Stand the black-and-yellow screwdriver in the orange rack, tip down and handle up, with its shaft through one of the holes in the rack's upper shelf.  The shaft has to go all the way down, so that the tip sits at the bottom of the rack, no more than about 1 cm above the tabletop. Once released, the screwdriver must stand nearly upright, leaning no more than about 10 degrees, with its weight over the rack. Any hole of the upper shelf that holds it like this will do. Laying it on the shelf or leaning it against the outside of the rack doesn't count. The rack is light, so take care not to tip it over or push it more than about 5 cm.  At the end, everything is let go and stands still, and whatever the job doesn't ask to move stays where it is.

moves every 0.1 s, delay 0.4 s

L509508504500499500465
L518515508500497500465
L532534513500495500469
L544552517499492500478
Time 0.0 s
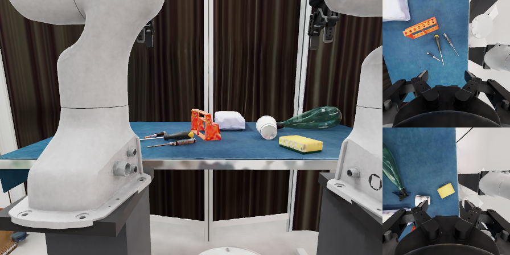C510 R590475428497600495489494401085e580386314 L466471443501600500492500400085e455386325

L549567518497491500488
L548575518496491500500
L544580517496491500500
L541581516497491500500
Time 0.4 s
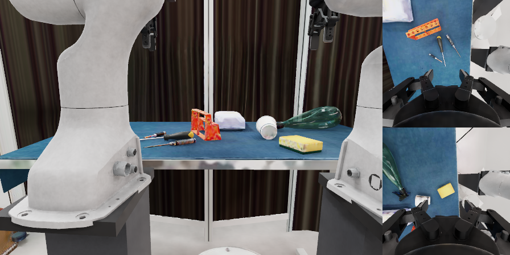C510 R590475428497600495489494401085e580386314 L472476446500600503495503400053e456384329

L537583514497491500500
L534584513497491499500
L528579510497491499500
L522573509497492500500
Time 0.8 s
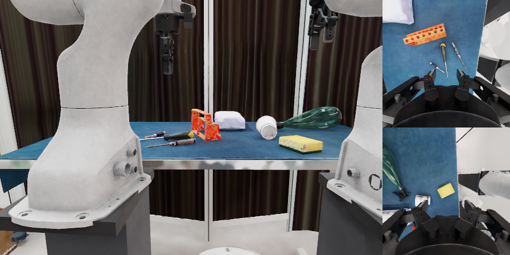C510 R590475428497600495489494401085e580386314 L484496451499600502502502400050e459380346

L516561507498494500500
L512550508498495500500
L509537507499496500500
L506527506
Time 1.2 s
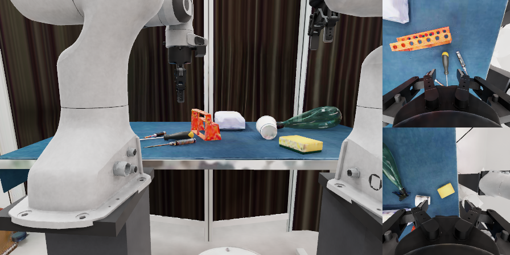C510 R590475428497600495489494401085e580386314 L492518454500600501510501400050e464379368

L504517505
L502511504
L501507504
L501505503
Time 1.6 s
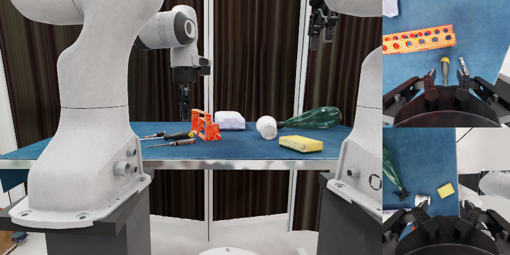C510 R590475428497600495489494401085e580386314 L495529454500600500513500401050e466381381

L500505503
L500505503
L500506502
L500506502
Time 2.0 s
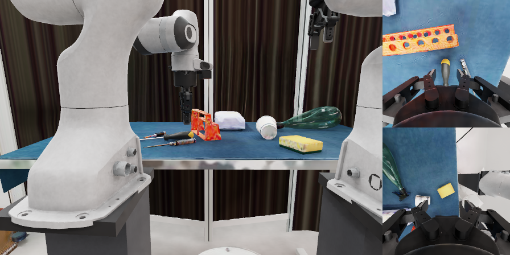C510 R590475428497600495489494401085e580386314 L495531455500600500513500401050e467382384

L500506502
L500506502
L500506502
L500505502
L500504502
L499503502
L499501501
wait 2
